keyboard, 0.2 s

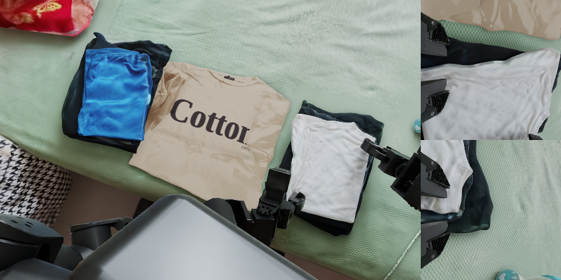R 478 845 169, 7 84 54, 93 14 -33, 34. L 218 864 38, 45 81 37, 88 -34 -32, 34. Camera 935, 0 98 22, 100 0 0

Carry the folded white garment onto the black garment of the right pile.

R> r12 L> r12
